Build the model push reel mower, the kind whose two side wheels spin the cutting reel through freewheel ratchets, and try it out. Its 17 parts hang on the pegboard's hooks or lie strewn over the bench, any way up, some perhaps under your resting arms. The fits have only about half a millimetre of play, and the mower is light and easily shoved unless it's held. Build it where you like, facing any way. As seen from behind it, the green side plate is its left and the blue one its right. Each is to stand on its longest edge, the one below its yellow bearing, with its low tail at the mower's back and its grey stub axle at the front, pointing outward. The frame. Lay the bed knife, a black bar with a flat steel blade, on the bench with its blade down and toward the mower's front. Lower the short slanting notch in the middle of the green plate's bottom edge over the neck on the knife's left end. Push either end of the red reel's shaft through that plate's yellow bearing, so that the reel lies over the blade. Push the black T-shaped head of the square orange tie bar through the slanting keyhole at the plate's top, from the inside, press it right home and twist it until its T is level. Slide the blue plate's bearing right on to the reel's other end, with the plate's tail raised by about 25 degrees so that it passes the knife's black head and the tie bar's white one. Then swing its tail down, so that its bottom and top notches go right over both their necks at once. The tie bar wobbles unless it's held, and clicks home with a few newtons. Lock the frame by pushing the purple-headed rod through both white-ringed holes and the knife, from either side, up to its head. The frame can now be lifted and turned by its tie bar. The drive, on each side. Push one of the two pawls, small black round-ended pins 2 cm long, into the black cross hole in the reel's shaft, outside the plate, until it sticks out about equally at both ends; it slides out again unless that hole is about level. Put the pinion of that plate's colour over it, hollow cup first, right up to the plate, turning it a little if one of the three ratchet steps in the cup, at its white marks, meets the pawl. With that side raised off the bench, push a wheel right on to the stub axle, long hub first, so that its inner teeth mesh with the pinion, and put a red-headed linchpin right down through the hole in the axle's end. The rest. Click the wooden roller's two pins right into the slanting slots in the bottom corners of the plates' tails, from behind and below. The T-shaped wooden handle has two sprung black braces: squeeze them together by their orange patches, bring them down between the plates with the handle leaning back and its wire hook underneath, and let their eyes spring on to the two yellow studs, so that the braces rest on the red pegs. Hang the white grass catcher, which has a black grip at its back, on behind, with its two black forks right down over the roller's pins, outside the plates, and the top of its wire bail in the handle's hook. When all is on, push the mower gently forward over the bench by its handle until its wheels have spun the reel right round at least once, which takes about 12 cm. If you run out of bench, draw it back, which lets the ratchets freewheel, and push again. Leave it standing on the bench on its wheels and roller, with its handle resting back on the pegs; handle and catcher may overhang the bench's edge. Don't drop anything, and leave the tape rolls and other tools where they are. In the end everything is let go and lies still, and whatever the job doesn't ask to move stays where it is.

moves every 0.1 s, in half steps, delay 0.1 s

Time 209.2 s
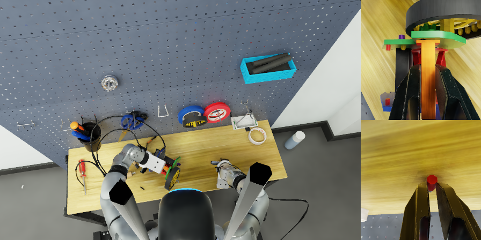C564 R546783332503587550400500506009e558709281 L484757318563577492457526413013e447706282

hold
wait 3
R490480494494504508492 L488506509506490498490
R480460489489510514492 L477512521510478494490
R461452482483518525492 L469516529514470493490
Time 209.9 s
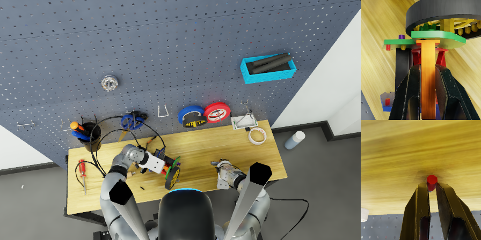C564 R547781329503589546400499508009e560708280 L483758319564577497462528412013e447707281

R447452486483524531492 L464514532516466491490
R441456487482528533492 L473508523512478495490
R439456487480530535492 L485500511506490498490
R445456487480530535492 L496496506
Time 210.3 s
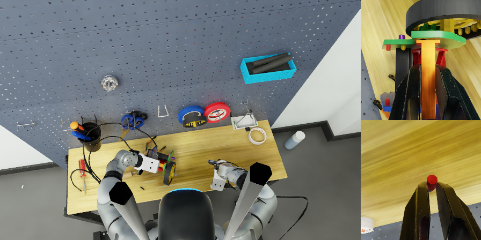C564 R539775326495593536403487522009e563705280 L479761322566574510476534409013e445708279

R447458486480530535492 L498496504
R447460488480530535492 L496498504
R447460488480530535493 L498498504
R452462492480532535492
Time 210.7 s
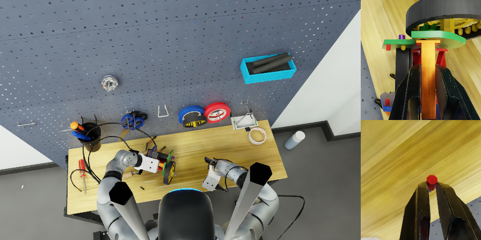C564 R531770321484595525412475540009e564704279 L479761323566574511476535409013e445708279

R452464492480530537493
R452464496480532537492
R452466496480530535492
R450466496480530535492
